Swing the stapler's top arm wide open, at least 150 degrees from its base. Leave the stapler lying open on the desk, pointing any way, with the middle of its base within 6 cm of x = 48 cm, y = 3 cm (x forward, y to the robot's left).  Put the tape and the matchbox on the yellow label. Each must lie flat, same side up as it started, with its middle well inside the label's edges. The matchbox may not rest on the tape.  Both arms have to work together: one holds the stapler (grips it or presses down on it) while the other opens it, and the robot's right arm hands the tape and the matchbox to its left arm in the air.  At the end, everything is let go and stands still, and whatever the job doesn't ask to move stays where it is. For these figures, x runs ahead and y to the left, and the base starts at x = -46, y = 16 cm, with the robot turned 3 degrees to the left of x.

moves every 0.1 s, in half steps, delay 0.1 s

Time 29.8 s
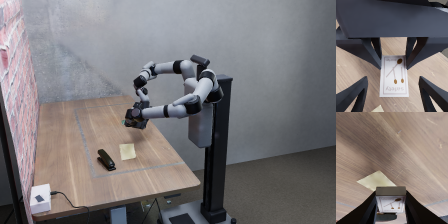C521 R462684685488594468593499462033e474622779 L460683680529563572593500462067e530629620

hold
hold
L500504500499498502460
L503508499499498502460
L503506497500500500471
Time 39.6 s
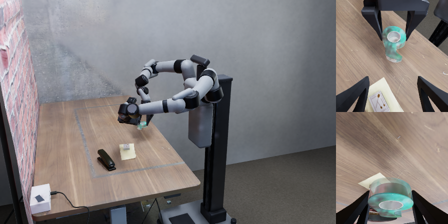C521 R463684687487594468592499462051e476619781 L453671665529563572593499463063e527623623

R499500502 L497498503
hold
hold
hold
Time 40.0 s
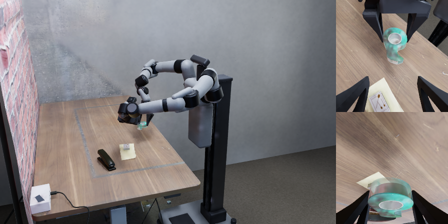C521 R463684686488594468593499462051e476619780 L453670665529564571593500462063e527622623

hold
hold
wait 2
L504508506
L507516514
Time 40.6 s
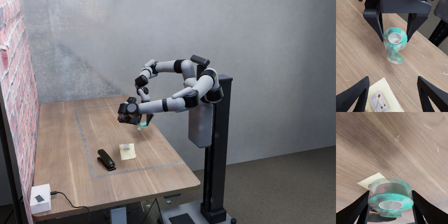C521 R463684687488594468593499462051e476619780 L453671665529564571593500463063e527622623

L517532531
L523542544500502500500
L528548542
L523544538
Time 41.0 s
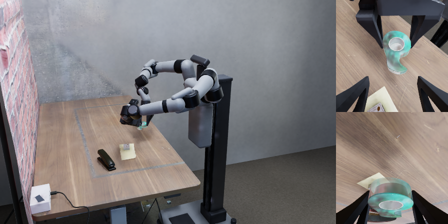C521 R463684687488594468593499462051e476619780 L455677673529564571593500462063e528623623

L518534525
L514524514
L508514506e498492504
L507510503e498490506
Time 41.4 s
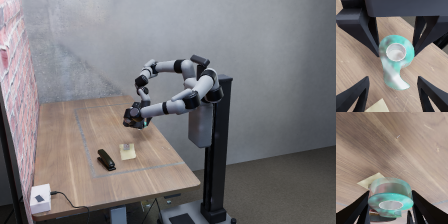C521 R463684687488594468593499462051e476619780 L458683678529564571593500462063e528624623

hold
L494488504
L497492503
L497494501
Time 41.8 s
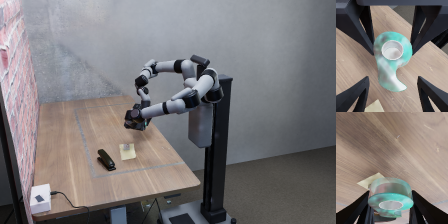C521 R463684687488594468593499462051e476619780 L459684677530564570593499462063e528623623

L499496502
hold
hold
hold
L499496502500502500460
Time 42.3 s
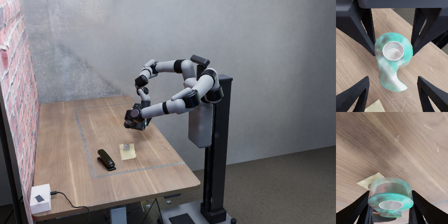C521 R463684687488594468593499462051e476619780 L459684678529564571593499462063e528623623

L499492502500502500460
L501494503500500500471
L502498501500500500490
L503498499498500499490
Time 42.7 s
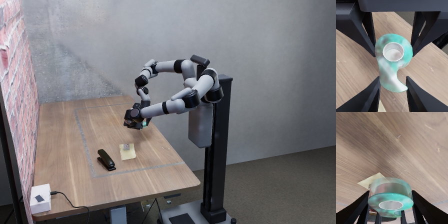C521 R463684687487594468593500462051e476619780 L459683678529564571592499462033e528623624

L502498501498500499490
hold
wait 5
R499496502500500500528
R499496502500500500528
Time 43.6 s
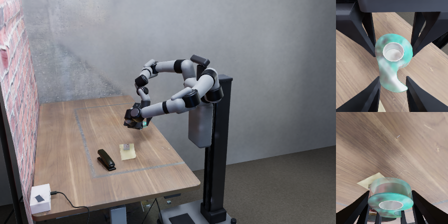C521 R463684687488594468593499462054e476618780 L459683678530565570592499462033e528622624

R505478515500500500520
R508460527 L500502496
R508448542503506497500 L494502482
R500446548506514496500 L489502469500498500490
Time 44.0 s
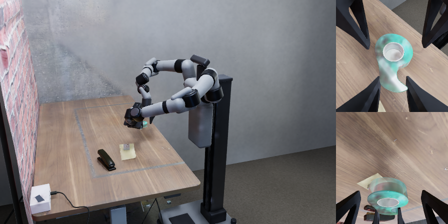C521 R465681690490594469593498462077e478615782 L459683678530565570592499462033e528622624

R488466545513524495500 L480506444500488500490
R477490538516532492500 L480514429500480500490
R473504534517536490500 L483522417500468500490
R478504528515536489500 L485524416502460501490
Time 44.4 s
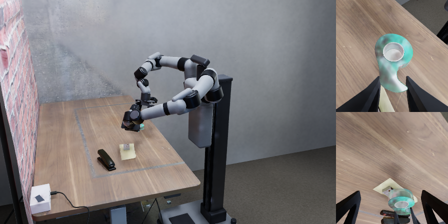C521 R463676698491597479584496446077e484607784 L455684668523565572595500470033e529623622

R475502524516536492500 L486526420502456501490
R472504525517536490500 L487530421499456497490
R474506526515536489500 L490532420500456496490
R476506527515536489500 L488528419501454498490
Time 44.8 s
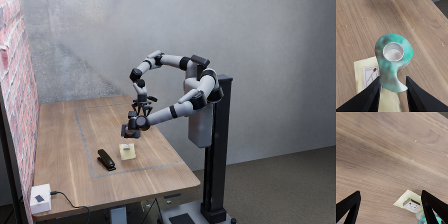C521 R459678704497600493568497427077e484604781 L452688654501565576600501498033e535623619

R478506528512536486500 L488530419501454498490
R477504525511536485500 L490532420500456496490
R476506527510536482500 L492536432500464496490
R478508528508536482500 L496542442501470498490
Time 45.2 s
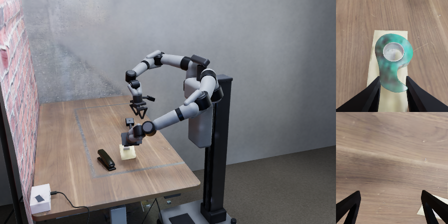C521 R456680710508600501547497412077e484603779 L448692639479564574596501527033e540624617

R478510528506536481500 L501550466501482498490
R477510529508536482500 L503552482501490498490
R480512528508536480500 L503542493
R481514529507536479500 L502530501
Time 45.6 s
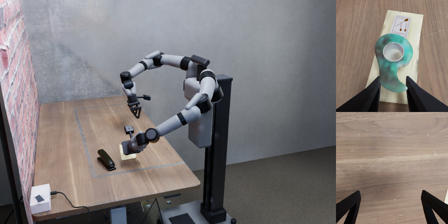C521 R451681715521598502524497403077e484604778 L448700632471564571592499539033e541627616

R481514529505538478500 L501518503
R481514531505538478500 L500514500
R487510521504522486500 L501510498
R495506513502508496500 L501508498
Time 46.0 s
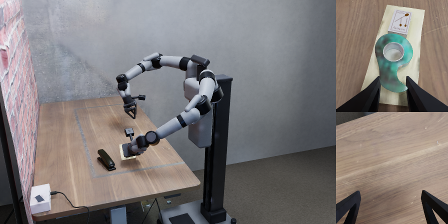C521 R448683719535594499501498400077e482606779 L448703633471564571592499538033e540629616

L501504498
L501504498
L501504498
L498504499
hold
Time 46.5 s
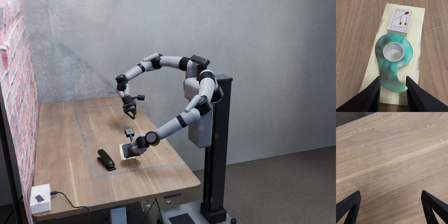C521 R447684720536593498499499400077e482607779 L448703633471564571592499538033e540629616

hold
hold
hold
R497500503501504498500 L500498500500500500537
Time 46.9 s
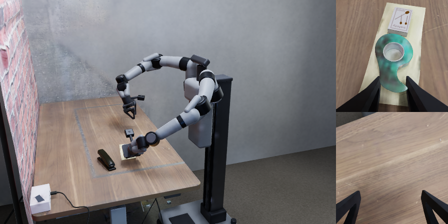C521 R447684720536593498499499400077e482607779 L448704633471564571592499538033e540629616

R495502507500508496500 L501498498500500500537
R490504513496520488500 L501498498500500500528
R484508524496528483500 L501498498498500499509
R481510531497532481500 L504482491
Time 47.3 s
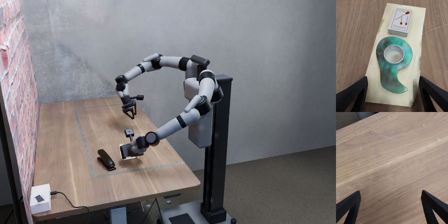C521 R447684721540591493490497401077e482608780 L448704633471564571592500538067e540629616

R481510529495534481500 L507464483
R480510526496534479500e498510504 L502432470496498498500
R480510528496534479500e497510503 L497410460493496495500
R480510528495534481500 L470402457483492493500
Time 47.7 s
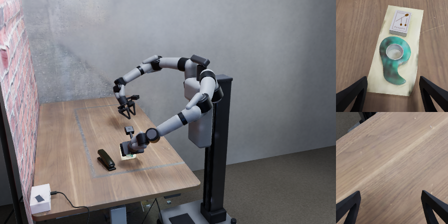C521 R443687727549585480466497406077e482611782 L449697629471566569592499539068e541625616

R482508523493534480500 L450404458475490492500
R481512529493534480500 L436430462468488489500
R479510530492534482500 L433452468465488490500
R478508526489534485500 L431476473465488490500e441490532
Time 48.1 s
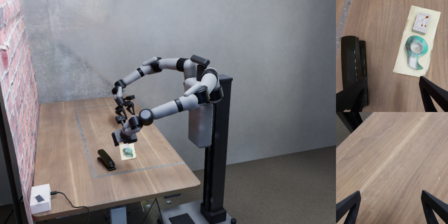C521 R440689731554576464445499416077e482614784 L439682619470579553588501547068e537616620

R478506526486534486500 L432490471467488491500e435500536
R476508527484536487500 L439498475471488492500
R475508529483536489500 L448504478472490490500
R476508527484536487500 L461498490481494494500
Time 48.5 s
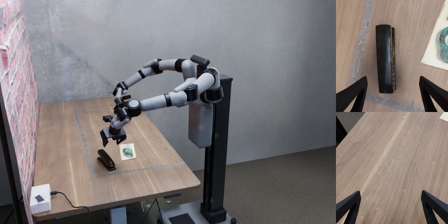C521 R436691736551566445427499431077e483617788 L427681611471591530583508555068e525616627

R476508527484536487500 L471490501491496496500
R482504516490522494500 L490494502
R490500509496508498500
R494494500 L504498502
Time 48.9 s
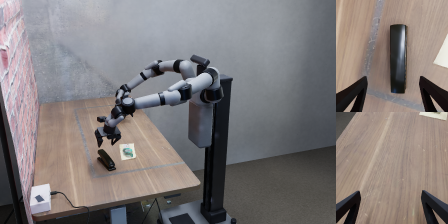C521 R433693740544558432416500446077e484620791 L422680610472593523582511556068e519616632

R493492497 L504496502
R494494498 L502496501
R494494498 L502496501
R494494498
